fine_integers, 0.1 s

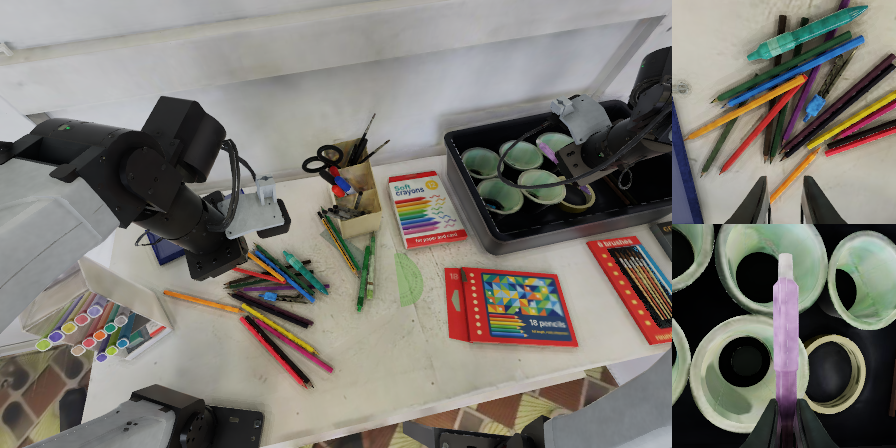R 462 -360 135, 48 -7 -88, 42 -85 30, 10. L 236 181 163, 16 -10 -98, -86 -50 -9, 18. Camera 58 -1 567, 51 9 -86, 10 -99 -4
46189,-35993,13484,27650,7397,6718,965,23552,18108,16268,26990,-15730,2910,1819

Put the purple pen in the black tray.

47652,-39180,11954,27977,7285,6584,0,23104,17293,14291,26173,-17340,2186,1726
